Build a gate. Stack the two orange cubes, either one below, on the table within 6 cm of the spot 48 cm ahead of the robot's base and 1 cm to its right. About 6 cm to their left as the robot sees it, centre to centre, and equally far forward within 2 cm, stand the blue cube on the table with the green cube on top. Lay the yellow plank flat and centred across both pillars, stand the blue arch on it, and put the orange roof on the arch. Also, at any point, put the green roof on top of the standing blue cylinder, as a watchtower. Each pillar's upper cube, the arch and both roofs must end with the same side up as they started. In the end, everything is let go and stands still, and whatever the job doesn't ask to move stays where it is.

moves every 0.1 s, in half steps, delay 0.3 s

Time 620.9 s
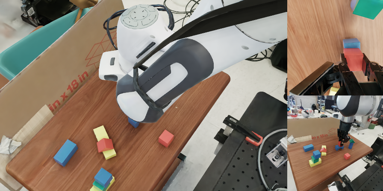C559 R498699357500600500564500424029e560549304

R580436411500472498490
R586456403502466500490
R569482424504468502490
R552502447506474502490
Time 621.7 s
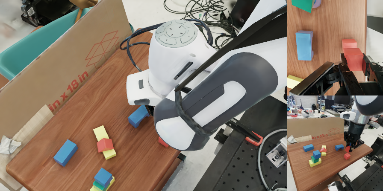C559 R516694338501600498576498435029e571538296

R487486513504492502490
R487486513504494502490
R489488511504494500490
R493490510
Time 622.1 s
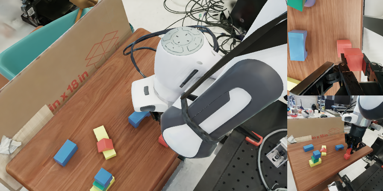C559 R516694338501600499577499436029e571538296

R495496508
R498500506
R500502504
hold
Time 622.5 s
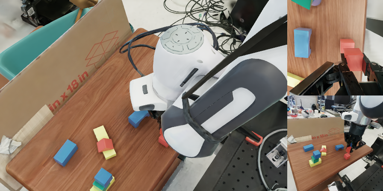C559 R515692339500600500579500439029e571537296

R502504500
R500504498
R500504498
R500504498
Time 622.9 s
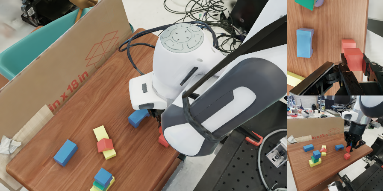C559 R515692339500600501579501439029e572537296

R500504498
R500504500
hold
hold
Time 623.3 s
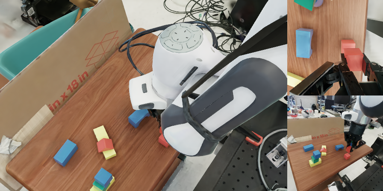C559 R515692339501600501579500439029e571537296

hold
hold
hold
hold
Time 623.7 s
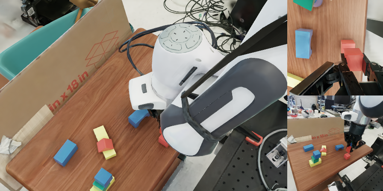C559 R515692339501600500579500438029e571537296

hold
R500516498
R500534498500498500490
R500544500
R496548502
R494536504
R492522503
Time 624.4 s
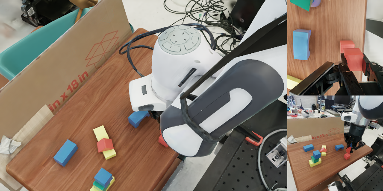C559 R516695339502600500579498438029e570539297

R492508503
R492500503
R494500502
R496500500
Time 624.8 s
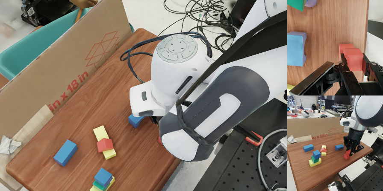C559 R515699339502600500579498438029e567541299

hold
hold
R502502498500498502523
R504500498500500502523
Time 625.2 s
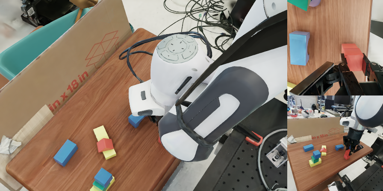C559 R514699339501600501579499438029e566541299

R504500500498500502523
R506500500498500500515
R506498500498500500506
R504498498
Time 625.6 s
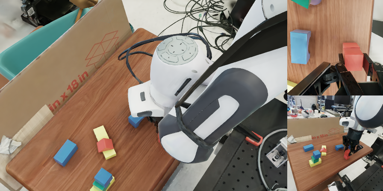C559 R514700339501600501579500439045e566541299

hold
R500498496
hold
hold
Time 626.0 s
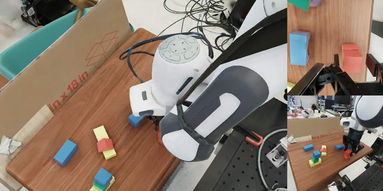C559 R515700339501600500579500439051e567541299

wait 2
R509468493
R519438485498500496500
R494412466
R465392450
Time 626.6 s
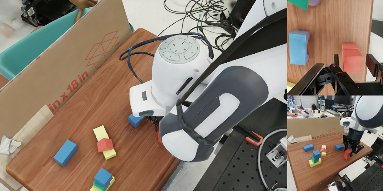C559 R515700339500600500579500439051e568540298

R427400423500498498513
R400416403502498498513
R383442394502498498511
R374460398
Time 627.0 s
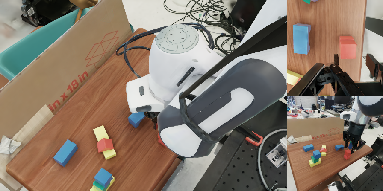C559 R511688334501600498580498440053e572536293

R372484409
R369502423504500496500
R385524448504502496500
R402542468506502496500
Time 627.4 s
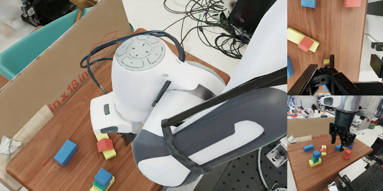C559 R491678314499600498581499442064e571534286

R434542492506502496500
R460534505504504494500
R477522513504504496500
R483512513506504496500
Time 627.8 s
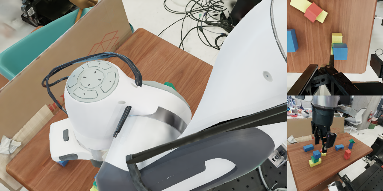C559 R479681307499600498582500443064e565537285

R489506511506504496500
R489504511506504496500
R493506510
R496506506
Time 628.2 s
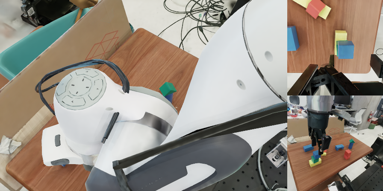C559 R477682307499600498582500442064e562539285

R498506502
hold
hold
hold
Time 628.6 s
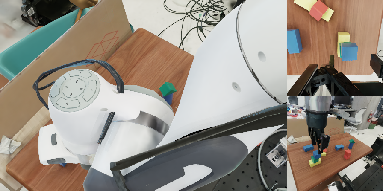C559 R476683309501600500581500441064e561540285

hold
hold
hold
hold
